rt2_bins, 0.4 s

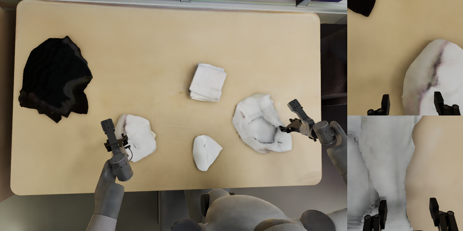R 372 -351 71, 14 10 -98, 53 -85 0, 56. L 307 470 153, 34 17 -93, 38 -93 -4, 60. Camera 375 357 1403, 3 -11 -99, 0 -99 11

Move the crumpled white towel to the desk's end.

0 128 128 128 128 128 128 51 113 88 100 141 152 131 37
